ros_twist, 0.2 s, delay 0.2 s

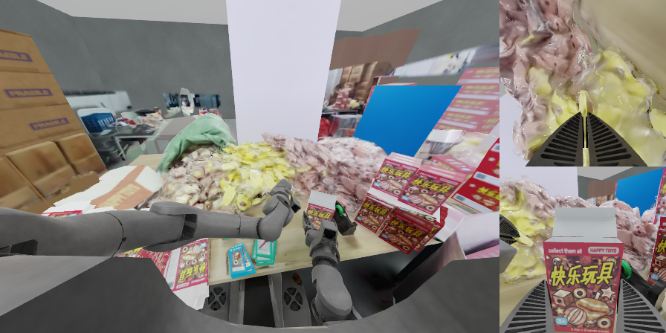R 195 -275 90, 91 -34 -22, -35 -94 0, 108. L 396 -154 138, 92 -26 -30, -8 61 -79, 4. Base. Camera -241 25 599, 87 0 -50, 0 -100 0

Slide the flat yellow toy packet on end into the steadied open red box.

right_twist: {linear: {x: 0.002, y: 0.000, z: 0.000}, angular: {x: 0.00, y: 0.00, z: 0.00}}
right_gripper: {position: 0.105}
left_twist: {linear: {x: -0.004, y: -0.004, z: 0.033}, angular: {x: 0.00, y: 0.00, z: 0.00}}
left_gripper: {position: 0.001}
cmd_vel: {linear: {x: 0.000, y: 0.000}, angular: {z: 0.00}}
